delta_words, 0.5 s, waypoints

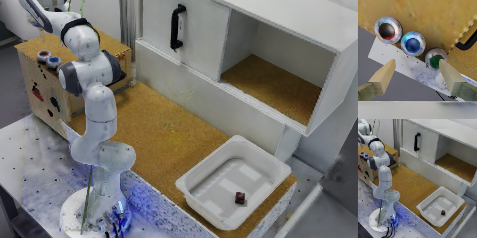R -504 922 1546, -2 100 0, 98 2 -20, 79. Camera 1266, 4 65 75, 100 -6 0

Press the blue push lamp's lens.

R right 4 up 1 away 2 cw 1 tipright 1 open 1
